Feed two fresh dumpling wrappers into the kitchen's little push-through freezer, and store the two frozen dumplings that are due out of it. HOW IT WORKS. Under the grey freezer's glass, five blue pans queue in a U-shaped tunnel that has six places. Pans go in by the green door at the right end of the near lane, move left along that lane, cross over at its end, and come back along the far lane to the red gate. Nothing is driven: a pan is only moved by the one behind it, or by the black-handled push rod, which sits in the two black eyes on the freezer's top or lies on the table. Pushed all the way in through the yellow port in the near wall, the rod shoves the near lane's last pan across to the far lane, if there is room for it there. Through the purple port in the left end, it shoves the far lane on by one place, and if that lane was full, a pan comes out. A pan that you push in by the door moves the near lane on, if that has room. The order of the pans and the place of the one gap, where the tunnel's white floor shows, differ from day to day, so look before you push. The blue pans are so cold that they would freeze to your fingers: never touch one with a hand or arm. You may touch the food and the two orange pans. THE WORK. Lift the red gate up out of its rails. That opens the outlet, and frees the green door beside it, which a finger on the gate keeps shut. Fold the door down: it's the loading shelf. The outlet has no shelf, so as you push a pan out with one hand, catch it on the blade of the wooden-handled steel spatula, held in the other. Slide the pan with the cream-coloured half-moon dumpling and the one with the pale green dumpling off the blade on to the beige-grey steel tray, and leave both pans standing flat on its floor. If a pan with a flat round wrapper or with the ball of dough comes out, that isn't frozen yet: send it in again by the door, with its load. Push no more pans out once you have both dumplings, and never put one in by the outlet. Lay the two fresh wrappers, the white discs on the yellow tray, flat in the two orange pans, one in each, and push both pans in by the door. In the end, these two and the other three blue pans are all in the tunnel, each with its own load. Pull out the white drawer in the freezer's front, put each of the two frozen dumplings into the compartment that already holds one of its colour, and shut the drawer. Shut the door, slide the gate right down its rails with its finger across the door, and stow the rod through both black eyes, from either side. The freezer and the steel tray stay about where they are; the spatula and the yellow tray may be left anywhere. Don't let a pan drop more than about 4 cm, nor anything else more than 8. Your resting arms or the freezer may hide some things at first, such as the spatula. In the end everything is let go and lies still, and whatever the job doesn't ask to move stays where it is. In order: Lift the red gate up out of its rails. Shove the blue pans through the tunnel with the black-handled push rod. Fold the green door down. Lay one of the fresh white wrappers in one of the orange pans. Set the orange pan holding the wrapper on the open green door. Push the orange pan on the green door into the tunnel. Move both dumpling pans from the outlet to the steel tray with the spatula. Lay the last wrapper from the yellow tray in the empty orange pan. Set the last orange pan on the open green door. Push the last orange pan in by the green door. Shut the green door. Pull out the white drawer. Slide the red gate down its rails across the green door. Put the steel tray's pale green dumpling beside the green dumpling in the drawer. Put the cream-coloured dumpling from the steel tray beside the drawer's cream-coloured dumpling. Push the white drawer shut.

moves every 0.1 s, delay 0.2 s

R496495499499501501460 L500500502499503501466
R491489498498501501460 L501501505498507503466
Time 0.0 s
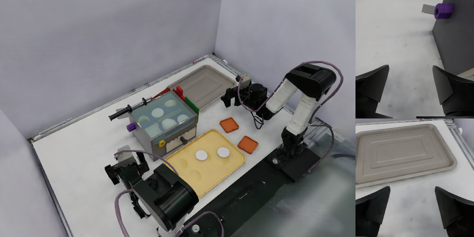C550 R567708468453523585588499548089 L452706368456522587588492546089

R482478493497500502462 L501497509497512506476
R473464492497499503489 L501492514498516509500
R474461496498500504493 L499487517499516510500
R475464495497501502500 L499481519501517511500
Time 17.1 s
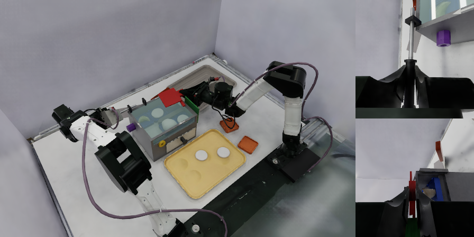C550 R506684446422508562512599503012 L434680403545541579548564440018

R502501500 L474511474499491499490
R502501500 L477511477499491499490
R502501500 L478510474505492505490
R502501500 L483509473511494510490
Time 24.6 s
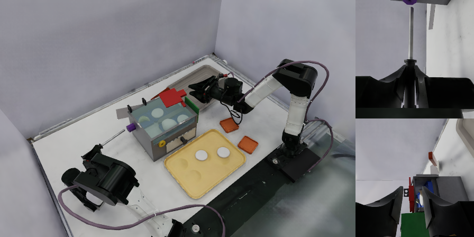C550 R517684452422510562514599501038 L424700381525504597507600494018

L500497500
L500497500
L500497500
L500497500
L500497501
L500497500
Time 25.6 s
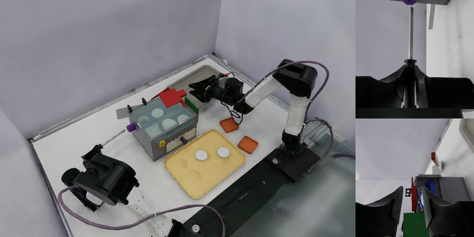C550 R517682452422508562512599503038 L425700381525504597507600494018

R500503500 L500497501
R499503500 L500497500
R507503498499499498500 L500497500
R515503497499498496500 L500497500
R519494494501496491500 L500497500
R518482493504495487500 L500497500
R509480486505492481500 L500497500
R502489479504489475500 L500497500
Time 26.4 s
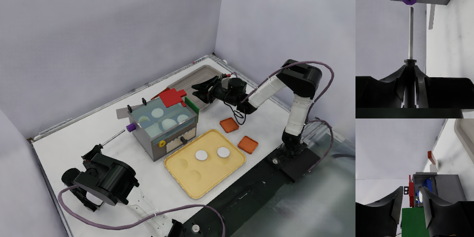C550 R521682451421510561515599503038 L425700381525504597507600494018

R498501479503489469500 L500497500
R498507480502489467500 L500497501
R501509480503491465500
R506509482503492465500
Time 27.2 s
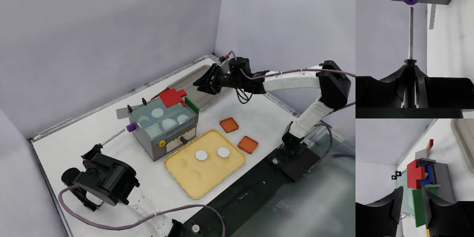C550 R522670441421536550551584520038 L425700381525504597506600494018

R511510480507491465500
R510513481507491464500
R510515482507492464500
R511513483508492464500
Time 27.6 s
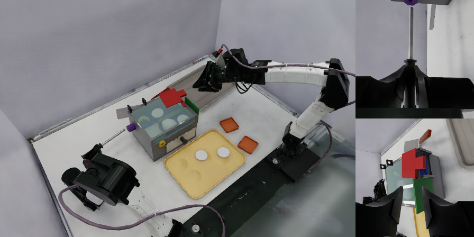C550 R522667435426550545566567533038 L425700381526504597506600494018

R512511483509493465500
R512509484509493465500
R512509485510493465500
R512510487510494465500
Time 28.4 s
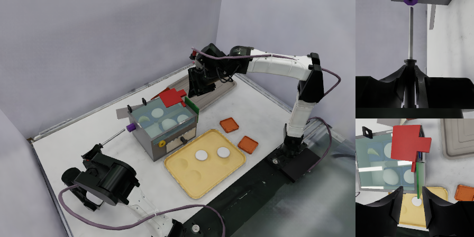C550 R517667423450575543581523555038 L425700381525504597506600494018

R497518489506502482476
R488520491505503490500
R496526498503502493500
R504530503502501495500
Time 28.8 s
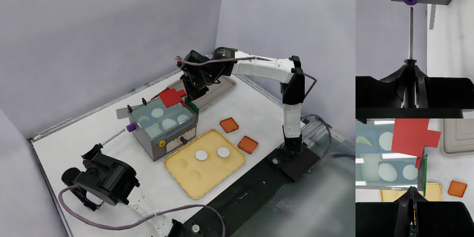C550 R513670418461580545580506560000 L425700381525504597506600494018

R514528511502501497500
R523525515501500497500
R528508524
R531495531502500504500
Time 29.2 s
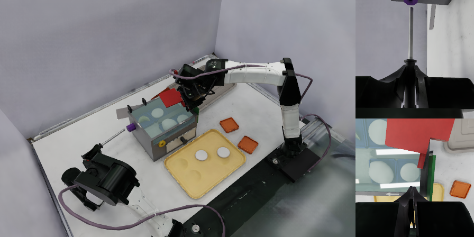C550 R513683417467583545580500560000 L425700381525504597506600494018

R534499533503500503500
R534510532
R528522527
R522528523502498498500
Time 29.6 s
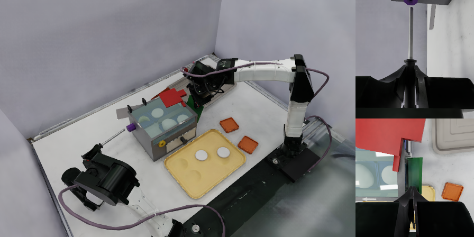C550 R522685425464582545581502559000 L425700381525504597506600494018

R514521516502498498500
R508519510
R504515507501498499500
R504517506
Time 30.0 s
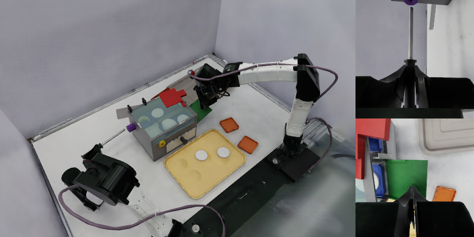C550 R529694432466582546581501559000 L425700381525504597506600494018

R505516505
R505516505
R506514503500500497500
R506513503500501496500
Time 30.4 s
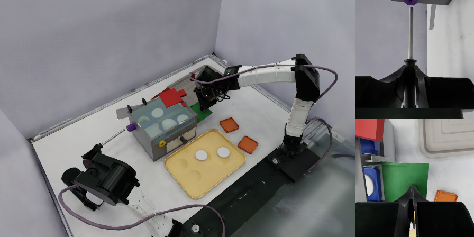C550 R529698433464581546580502560000 L425700381525504597506600494018

R506514503500502496500
R506515503500502496500
R508513502500502495500
R509508502500503495500
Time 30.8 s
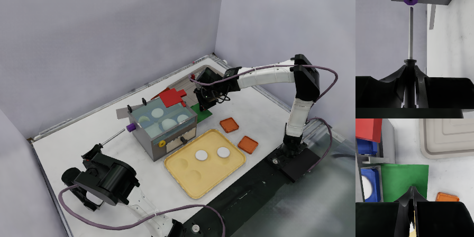C550 R529700433462580546580502560000 L425700381525504597506600494018

R509508502500503495500
R509508502500503494500
R509508502500503494500
R510508502500503494500
R509508502500503494500
R509508502500503494500
R510508502500503494500
R509508502500503494500
R509508502500503494500
R509508502500503494500
R509508502500503494500
R510508502500503494500
R509508502500503495500
R515503502499501494500 L502502501501504500490
R522498502498500493500 L504503502501507500490
R530486504499499493500 L505503502501508499490
R538474505499499493500 L508506501500509498490
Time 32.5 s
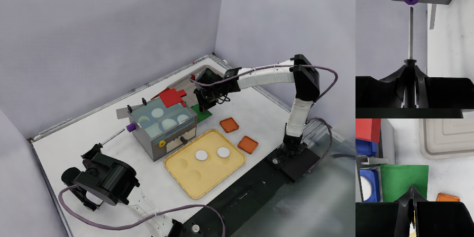C550 R529700434462580547580503560000 L424699381526504597505600495018

R535469503499498495500 L509511500499508496490
R531468487501493496540 L508512499498505496490
R528471473502489495540 L506512498498503496490
R528476464502487493540 L505512498498502496490
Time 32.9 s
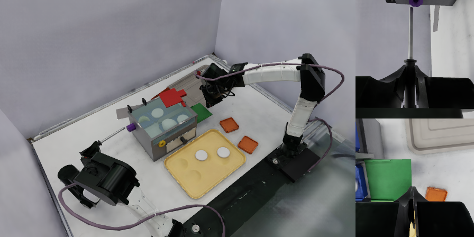C550 R537696436468582547581498558003 L424697382531503595502600496018

R525484455501483491540 L505510498499502497490
R523492452501481490536 L505509498499502497490
R520497459501483490523 L505508498499502497490
R513501458500481493500 L505508498499502497490
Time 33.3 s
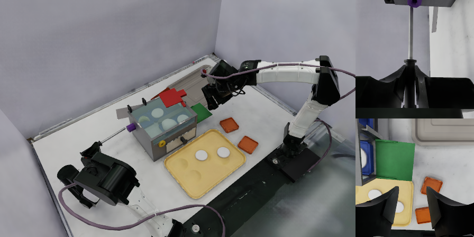C550 R542687427463581545573496568065 L424697382531503595503600495018

R505502458500480496500 L505508498499502497490
R502502465500482498500 L505509498499502497490
R497508464499480497500 L505509498499501497490
R492514465499479497500 L505508498499501497490
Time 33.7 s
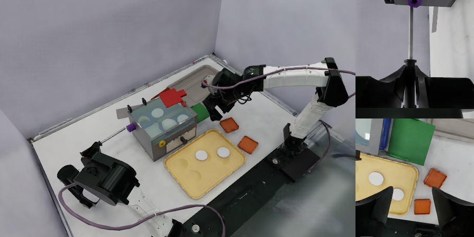C550 R544688415460583539560492580077 L424697382531503595503600496018

R492513471499482498500 L505508498499502497490
R488518468498480498500 L505509498499502497490
R485522468498478498500 L505509498499502497490
R488520474498482499500 L505509498499501497490
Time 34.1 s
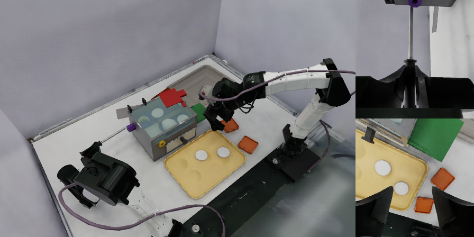C550 R543690405456584531545491589077 L424697382531503595503600496018

R485524471497480499500 L505509498499501497490
R482525472497479500500 L505509498499501497490
R482522475497481500500 L505510498499502496490
R481527473496480500500 L505510498498502496490
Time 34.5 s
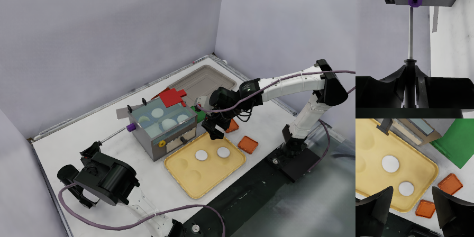C550 R540697399454586523530491595077 L424697382531503595503600496018

R481526476496481501500 L505510498498502496490
R481526476495482502500 L505509498499501497490
R485519480496485501500 L504507498
R487516483496487502500 L504506498
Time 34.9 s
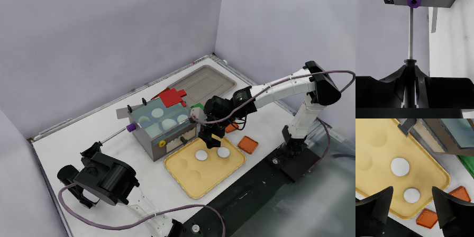C550 R535705393452587513515493599077 L424698382531503595504600495018

R487512485496488502500 L504508498499501497490
R488513486496489502500 L505509498498501497490
R491514486496490501500 L505510498498501496490
R493511488497491501500 L505509498498501497490
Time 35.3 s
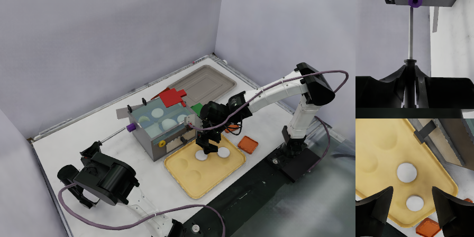C550 R531709390451587506506496600077 L424697382531503595503600496018

R493508489497492501500 L504507498499501497490
R493507489497492501500 L504507498
R493506490497493501500 L504506498
R496503493498496501500 L504507498
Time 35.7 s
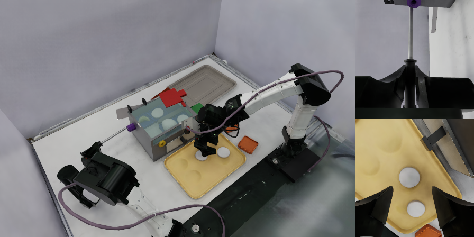C550 R529712388450587503501497600077 L424698382531503595504600495018

R499499495499498500500 L504507498
R500498496 L504508498
R500498496 L504508498
R500498495 L504508498
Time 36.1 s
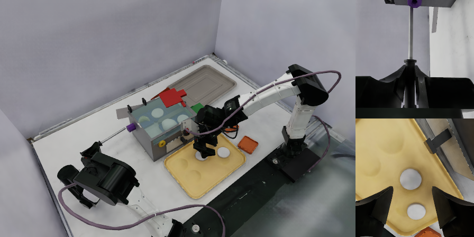C550 R529714388450587501499498600077 L424698382531503595504600496018

R500498495 L505508498
R500498495 L504508498
R500498495 L504508498
R500498495 L505508498
R500498495 L504507498
R500498496 L504507498
R500498497 L504507498
R500498498 L504507498
R500498499 L504507498
R500498499 L504507498
R500498499 L503506498
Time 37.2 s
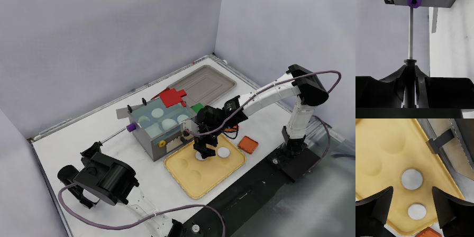C550 R529714387450587501499499600077 L424698382531503595504600496018

R500498499 L502503499
R500498499
R500498499
R499498500
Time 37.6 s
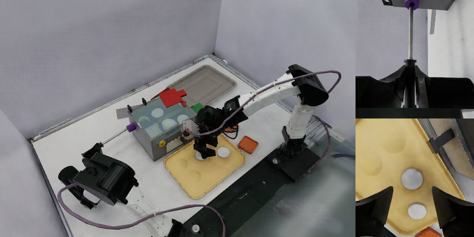C550 R529714387451587500499499600077 L425699382532503595506600495018

R499498500
R499498501
R498504500 L503501503500501500490
R497511499500501501500 L505501507500502500490
R497519499 L507501509500503500490
R497525499 L507501511500504500490
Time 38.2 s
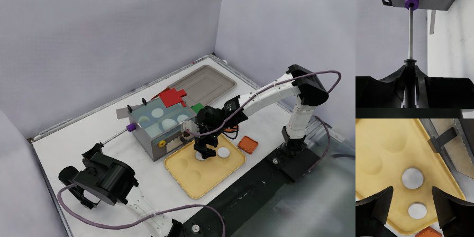C550 R529714387451587500498499600077 L425699382532503595506600495018

R499527500 L505499509
R500526501 L501499505
R499521501 L500498504
R499519501 L500498503
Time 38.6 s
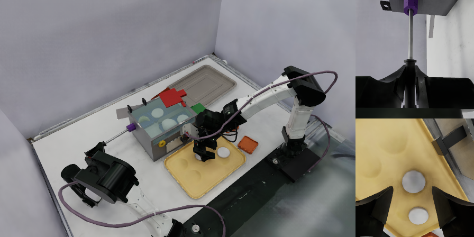C550 R529718386451587500498499600077 L428700384535503594507600494018

R500518501 L500498503
R500518502500501501500 L500498503
R501518502 L500498503
R502513502 L500498503
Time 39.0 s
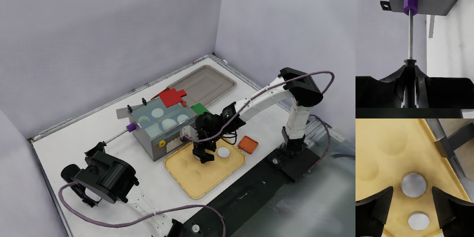C550 R528722386450587500498499600077 L428700384535503594507600494018

R502508502 L500498503
R501506502 L500498503
R501506502 L500497502
R501506502 L499498501
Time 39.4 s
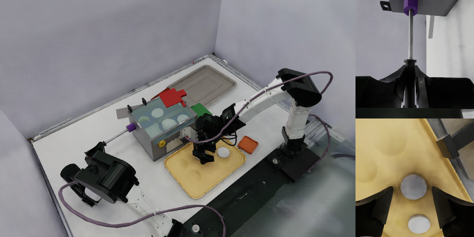C550 R528723386450587500498499600077 L428700384535503594507600494018

R501506501 L498498500
R501506502 L499498500
R502506501 L499498500
R502506501 L499498500
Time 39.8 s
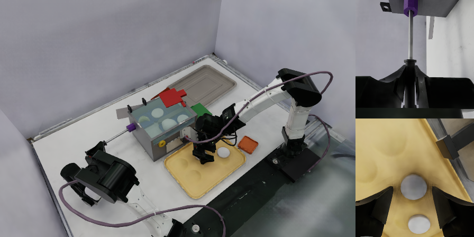C550 R528723386450586500498499600077 L428700385536503593507600494018

R503506502 L499498500
R503506502 L499498500
R503506502 L499498500
R503506502 L499498500
R503506502 L499498500
R502506501 L499498500
R501504501 L499498500
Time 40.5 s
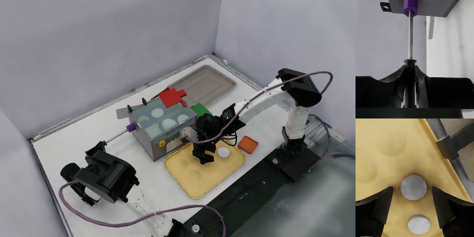C550 R528724386449586500498499600077 L428700385536503593507600494018

R499502501 L499498500
R500502501 L499498500
L499498500
R500502501 L499498500
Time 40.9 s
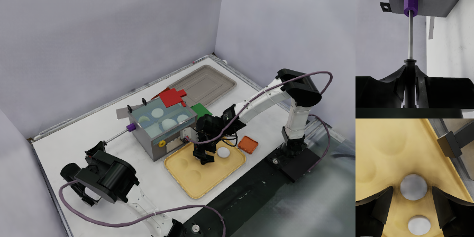C550 R528724386449586500498499600077 L428700385536503593507600494018

R500502501
R501502501
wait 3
R500501500500500499462
R500501500500500499462
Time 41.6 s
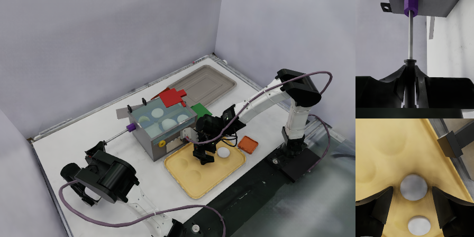C550 R528724386450586500498499600077 L428700385536503593507600494018

R500501499500500499472
R500501500500500499489
R500501500500500499489
R500501500500500499489
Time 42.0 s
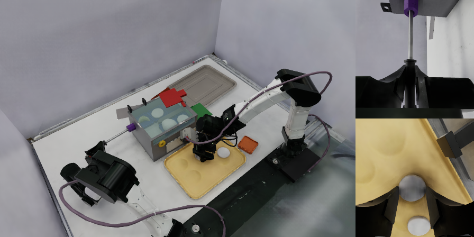C550 R528725386449586500498499600052 L428700385536503593506600494018

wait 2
R501492500
R501483500
R502469502500502499490
R502455504500504500490
R512452510500511501490
R523454516500517501490
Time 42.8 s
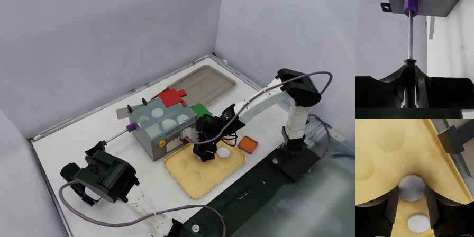C550 R530724386453588500498499600052 L428700385536503593506600494018

R524467516501516500490
R531478521501520498490
R538487523501523497490
R546490528500527496490
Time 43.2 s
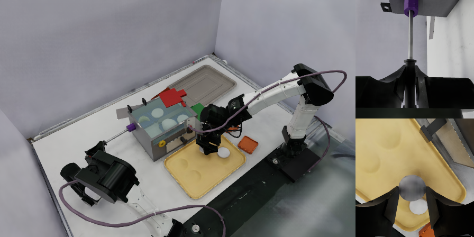C550 R533712388451587504508500600052 L428700385536503593506600494018

R547486532500529497490
R544485536501530498490
R543489537501529498490
R535494528501522497490
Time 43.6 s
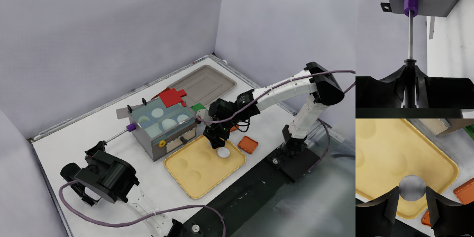C550 R543709395455589513530501595052 L428700385536503593506600494018

R535497530500521497490
R534499532499521497490
R530499528499518497490
R528502531499519497490
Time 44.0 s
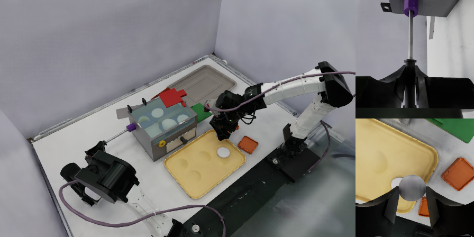C550 R551708404461589522551501586052 L428700385536503593506600494018

R525505531498519497490
R521506526498516497490
R519506531499518498490
R513505529500517498490
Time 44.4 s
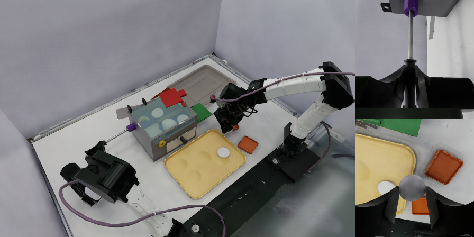C550 R558709415467590527566501575052 L428700385536503593506600494018

R510504528501516499490
R509502528502518499490
R506499526503517500490
R504497525504517501490
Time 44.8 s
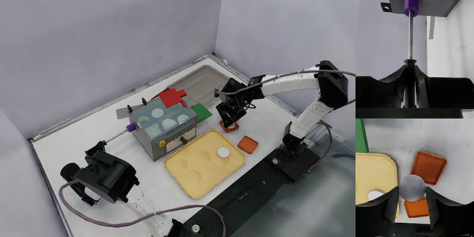C550 R562712423475592530578501563052 L428700385536503593506600494018

R502494522505514501490
R501493519505513501490
R501492516504512501490
R502493516503512500490
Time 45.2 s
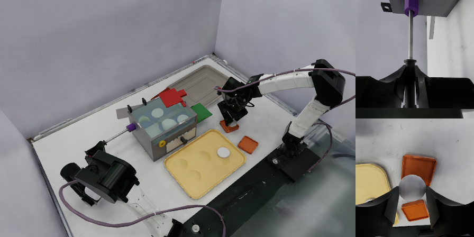C550 R565714427482593532585499552052 L428700385536503593506600494018

R503493514503511500490
R502492513503509500490
R502493512504508500490
R500492509503505501490
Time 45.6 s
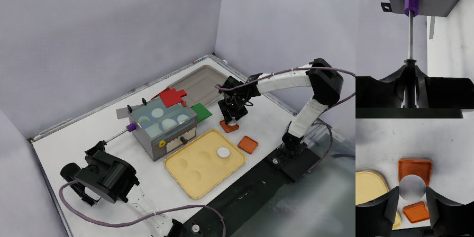C550 R566715429485593533589499545052 L428700385536503593506600494018

R498491506503502501490
R498490506503501501490
R498490506503501501490
R498490506503501501490
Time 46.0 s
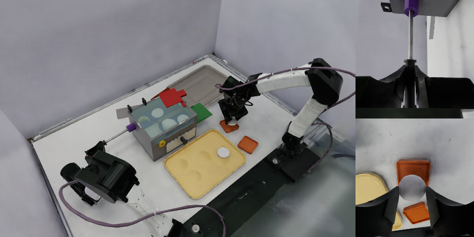C550 R566715430486593533591499542052 L428700385536503593506600494018

R498490506503501501490
R498490506503501501490
R498491506503501501490
R500493504
R502495502
R503497502
R502496501
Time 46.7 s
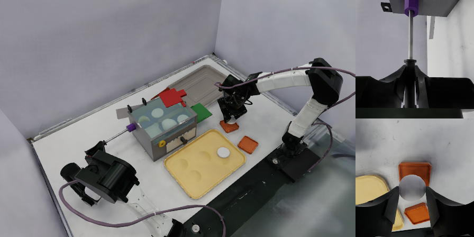C550 R565714431485592535591499542052 L428700385536503593506600494018

R502496501
R502496501
R502496502
R502496501
R502496501
R501497501
R501497501
R501497501
R501497501
R501504504
R501511506501501501490
R501512506
R500517505
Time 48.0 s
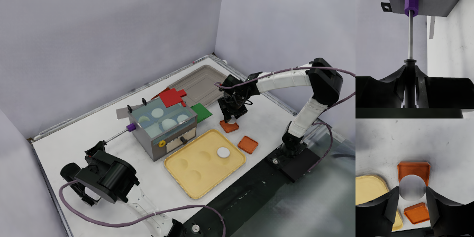C550 R565714431485592535591499542052 L428700385536503593506600494018

R502522501
R504526499499500498490
R505524498
R504521498
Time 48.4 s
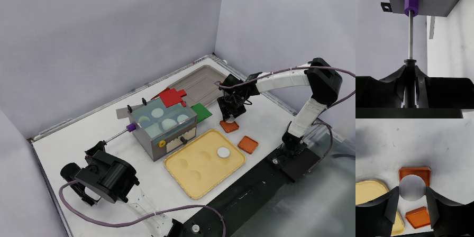C550 R564715433483591537591500541052 L428700385536503593506600494018

R504520498
R504519498
R505515497
R506510497
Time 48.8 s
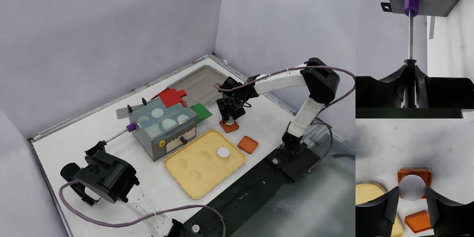C550 R564718433483591537591500541052 L428700385536503593506600494018

R506509497
R506509496
R506509497
R506509497
R506509497
R506509496
R506509496
R505508497
R504507498
